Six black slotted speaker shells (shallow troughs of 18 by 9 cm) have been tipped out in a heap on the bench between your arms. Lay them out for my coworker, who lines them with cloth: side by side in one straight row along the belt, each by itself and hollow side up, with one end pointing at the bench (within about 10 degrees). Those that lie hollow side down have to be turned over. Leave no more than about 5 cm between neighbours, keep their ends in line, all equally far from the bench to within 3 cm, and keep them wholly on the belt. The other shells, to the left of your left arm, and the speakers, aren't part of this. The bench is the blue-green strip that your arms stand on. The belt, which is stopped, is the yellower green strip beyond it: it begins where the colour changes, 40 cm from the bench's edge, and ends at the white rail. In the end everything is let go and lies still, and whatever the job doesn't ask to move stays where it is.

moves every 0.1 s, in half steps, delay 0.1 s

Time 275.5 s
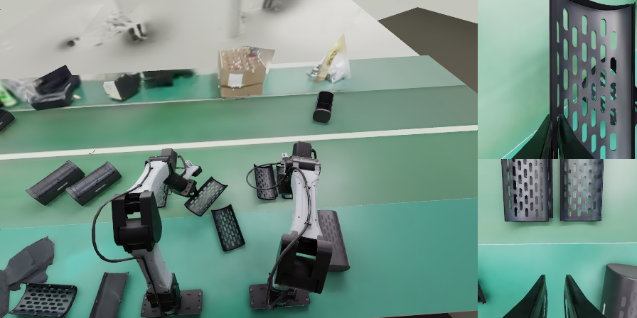C550 R540680362497595532600501507018 L450701371543590510583465456006

L499488504507498497494
L498496502
hold
hold
hold
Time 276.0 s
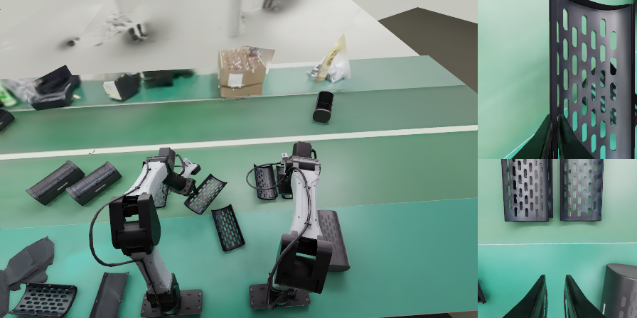C550 R540680362497595532600501507018 L450700372544589513583465456006

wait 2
L491506504500496500494
L480510510500490500494
R492506511500500500514 L455520522502478498494
R482512519502500500514 L437526532503468496494
R482512521502502500509 L443526532501472496494
R467522534502502498500 L444528536501470496494
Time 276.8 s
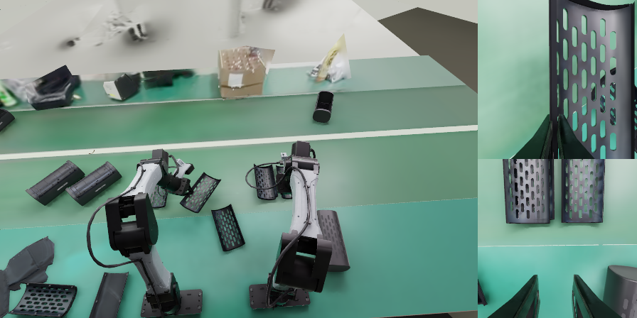C550 R538680364496594533600501507032 L441701375543588521588465467006

R459530545502502498500 L446536538501470496494
R453536552503502496500 L443544540499470494494
R452538558505506497500 L440552537497468493494
R452536560507508497500 L444556534497468493494
R449536563507508497500 L448554535497468493494
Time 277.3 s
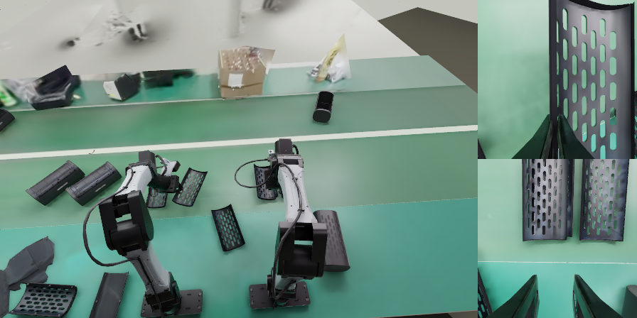C550 R527686373496594535600501509032 L430704381539586532592464483006

R468526549507508497500 L466546526497476495494
R472526552509508498500 L473550525499478496494
R470526559511508496500 L478556520499476496494
R461534564511506496500 L476562520499474496494
R467528553509504496500 L478556518499478496494
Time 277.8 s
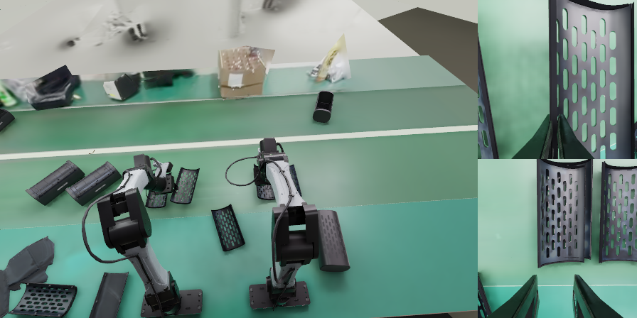C550 R518693382497593537600500508032 L424709383536585538592462497006

R479526545509504498500 L482552519498484498494
R492522541509506496500 L486548518498488500494
R492526541509504496500 L489548512498490500494
R493528535507504497500 L490548508496492499494
R492524529507502497500 L491546506496492501494
